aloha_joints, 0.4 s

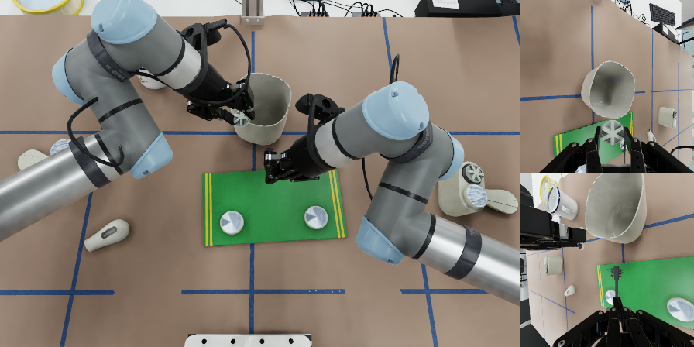R joints 34 -59 95 -54 122 83, 422 -47 147, 0 52 -86, -6 -85 -52, 4. L joints -44 -137 -76 -127 -130 -76, 550 14 175, 0 -49 -87, -1 -87 49, 43. Camera 189 -15 792, 35 -1 -94, -1 -100 1
[-0.761, -2.397, -1.325, -2.220, -2.274, -1.330, 0.51, 0.594, -1.029, 1.663, -0.939, 2.124, 1.452, 0.05]

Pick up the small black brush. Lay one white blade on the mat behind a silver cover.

[-0.595, -2.342, -1.525, -1.742, -2.036, -1.207, 0.04, 0.406, -1.063, 1.822, -1.399, 1.888, 1.309, 0.00]
